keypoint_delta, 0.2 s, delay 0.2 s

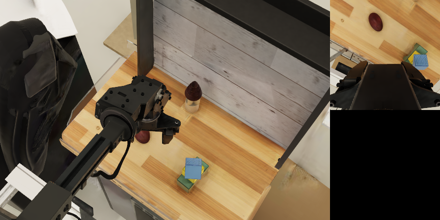R -27 703 285, -1 100 0, 100 1 -6, 50. Camera 853, 0 90 43, 100 0 0

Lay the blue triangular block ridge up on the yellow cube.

done
